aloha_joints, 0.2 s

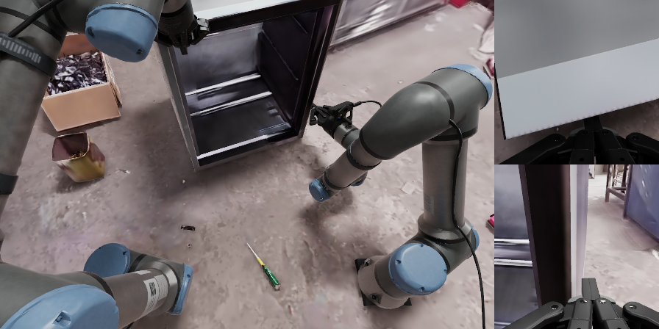R joints -58 -126 -134 67 85 0, 591 -205 174, 87 43 -22, 45 -89 1, 0. L joints -104 -75 -82 -88 99 -21, 412 188 544, 44 6 -90, 14 -99 1, 1. Camera -143 47 938, 53 -1 -85, 0 -100 1
[-1.817, -1.304, -1.438, -1.543, 1.735, -0.362, 0.01, -1.020, -2.197, -2.340, 1.168, 1.485, -0.008, 0.00]

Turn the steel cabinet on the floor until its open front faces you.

[-1.796, -1.290, -1.443, -1.537, 1.724, -0.333, 0.01, -1.038, -2.207, -2.340, 1.197, 1.534, -0.009, 0.00]
